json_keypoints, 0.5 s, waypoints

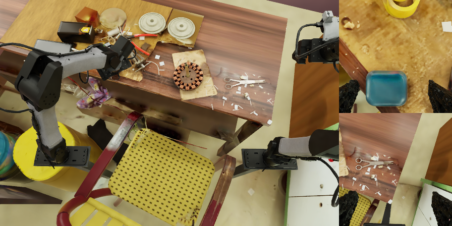R 277 -454 298, 44 1 -90, 2 -100 0, 94. L 390 240 33, 44 24 -86, 53 -84 4, 90. Camera -157 -10 888, 36 0 -93, 1 -100 1
{"right": {"points": [223.5, -454.9, 405.9, 275.7, -397.1, 298.2, 277.7, -511.1, 298.4]}, "left": {"points": [336.7, 211.2, 136.7, 419.2, 194.1, 35.2, 360.6, 286.7, 31.2]}}

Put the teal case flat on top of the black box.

{"left": {"points": [335.3, 212.1, 126.3, 413.1, 198.4, 20.7, 354.6, 290.6, 22.2]}}
